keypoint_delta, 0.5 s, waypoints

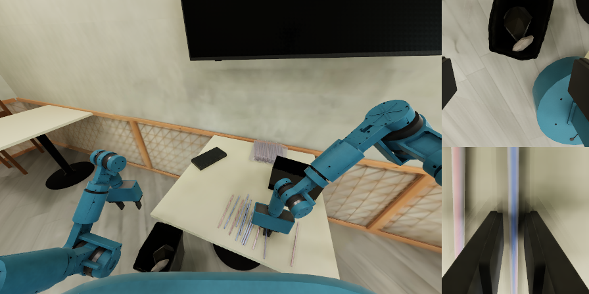R 196 670 313, 0 100 0, 95 0 -31, 13. L -421 631 411, 0 100 1, 100 0 1, 72. Base. Camera 684, 0 58 82, 100 0 0

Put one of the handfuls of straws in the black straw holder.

R500500500508500497492500503 L500500500500500500500500500 B500500500
